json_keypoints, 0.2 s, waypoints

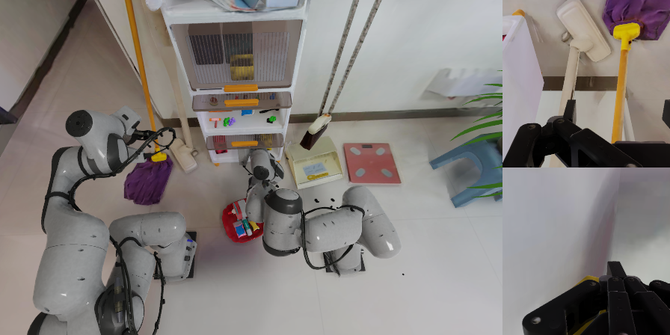R 548 -18 109, 90 1 -43, 43 2 90, 0. L 349 443 399, 50 0 -87, 0 100 0, 89. Camera -198 22 1136, 47 0 -88, -4 -100 -2
{"right": {"points": [439.4, -19.4, 161.5, 543.1, -18.1, 100.3, 551.9, -17.7, 118.7]}, "left": {"points": [289.4, 442.4, 502.9, 348.8, 497.1, 398.9, 348.8, 388.3, 398.5]}}

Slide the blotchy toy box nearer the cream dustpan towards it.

{"right": {"points": [445.3, -44.8, 153.4, 548.0, -57.3, 91.8, 556.8, -58.3, 110.1]}}
